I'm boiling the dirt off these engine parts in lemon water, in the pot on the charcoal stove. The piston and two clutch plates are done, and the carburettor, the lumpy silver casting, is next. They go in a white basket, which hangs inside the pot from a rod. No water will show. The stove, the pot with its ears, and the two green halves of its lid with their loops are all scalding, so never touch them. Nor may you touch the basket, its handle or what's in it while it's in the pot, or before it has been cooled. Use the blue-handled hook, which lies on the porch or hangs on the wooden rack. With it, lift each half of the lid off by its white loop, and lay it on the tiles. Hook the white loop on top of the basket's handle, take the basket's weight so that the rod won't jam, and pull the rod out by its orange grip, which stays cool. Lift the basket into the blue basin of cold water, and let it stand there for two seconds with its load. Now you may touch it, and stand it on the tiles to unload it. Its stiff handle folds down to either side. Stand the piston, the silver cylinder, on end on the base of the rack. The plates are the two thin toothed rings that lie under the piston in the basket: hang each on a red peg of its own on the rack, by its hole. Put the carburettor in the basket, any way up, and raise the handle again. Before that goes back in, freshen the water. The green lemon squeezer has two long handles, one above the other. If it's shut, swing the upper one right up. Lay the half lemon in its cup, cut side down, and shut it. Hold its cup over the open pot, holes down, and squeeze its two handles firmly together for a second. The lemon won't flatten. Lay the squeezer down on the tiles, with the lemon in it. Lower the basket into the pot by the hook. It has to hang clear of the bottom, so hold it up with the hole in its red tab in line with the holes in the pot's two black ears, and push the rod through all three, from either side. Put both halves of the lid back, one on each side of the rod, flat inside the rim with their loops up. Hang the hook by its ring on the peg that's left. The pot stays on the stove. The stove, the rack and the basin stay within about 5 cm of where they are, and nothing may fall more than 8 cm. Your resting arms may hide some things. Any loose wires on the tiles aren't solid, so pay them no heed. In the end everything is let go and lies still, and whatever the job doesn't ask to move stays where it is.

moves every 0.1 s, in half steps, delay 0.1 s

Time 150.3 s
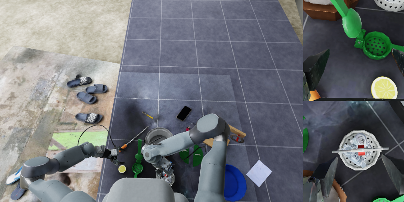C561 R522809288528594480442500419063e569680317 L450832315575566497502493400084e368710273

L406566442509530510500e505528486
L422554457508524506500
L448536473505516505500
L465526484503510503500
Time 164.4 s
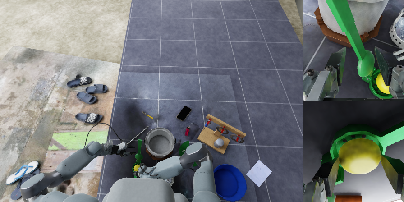C561 R469859303468591526434499424058e565736299 L468820327578562513528484405041e368724256

R500516502e509524477
R500506498500500500514e513520478
R501504496498502500507
R498500500500500500505
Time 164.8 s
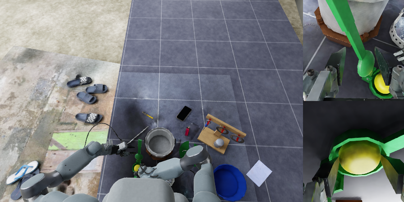C561 R469862304468591526434499425061e565739296 L468820327578562513528484405041e368724256

hold
hold
hold
R498494500
R498486500
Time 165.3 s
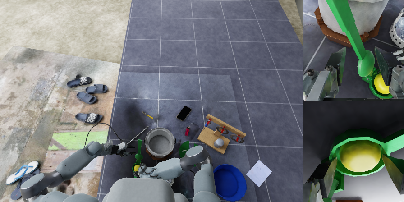C561 R469862304469591526434499425064e566739296 L468820327578562513528484405041e368724256

R503464495
R509446494e540492495
R515432484e553488491
R517424475
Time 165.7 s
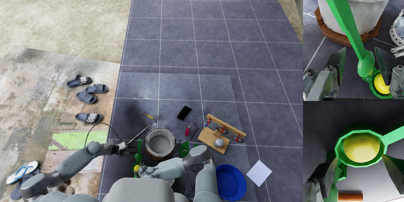C561 R471855303469591527434500425064e570737296 L468820327578562513528484405041e368724256

R512438474
R507454486
R502478493
R500492498
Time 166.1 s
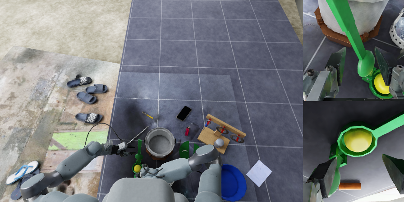C561 R474845299469591526434499424064e577734296 L468820327578562513528484405041e368724256

hold
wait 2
R505488503502504508500
R507480502503510514500
R519460502502520526500 L507506504
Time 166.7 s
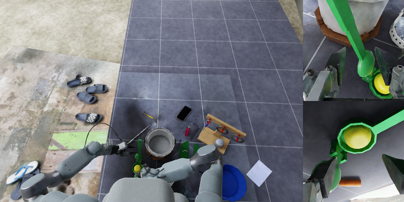C561 R474842300466590528433498426064e580733295 L468820327578562513528484405041e368724256

R522444497503526538500 L514514507
R533434498502532543500 L532526513
R529430493502532545500 L541534517
R530428495503532547500 L540532513
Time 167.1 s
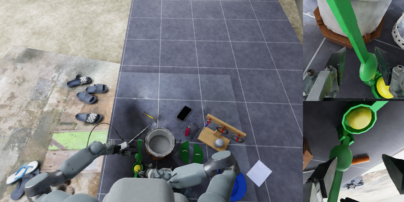C561 R479831303450577539423481440064e596731285 L472823329578562513528484405041e371727257

R532430494503534549500e578490413 L533528511
R534430498503534547500e568494408 L522520507
R538432497501534547500 L515512505
R539432501501534547500 L503502495504504501500
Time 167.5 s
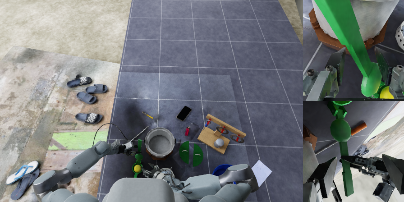C561 R486815304438556555421455458064e611729269 L478828330578562513528484405041e375732260

R541434500503532547500 L501494485510510500500
R534450498501526537500e530504411 L498488476518514498500
R530468497498518527500e525510391 L497490470520514499500
R529472499499518523500 L498490466518514500500
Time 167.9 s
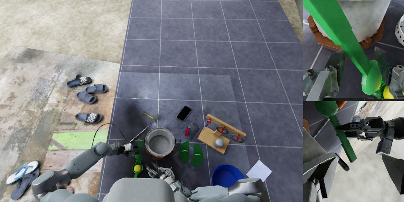C561 R493802304436536568432433472064e618728253 L477827328579560513522493403041e374731259

R529470501499518523500 L502486465518516498500
R531472499498518525500 L500488467522516497500
R537474501497518523500e503498401 L499490469522516497500
R539476499497516523500 L499492469522516499500
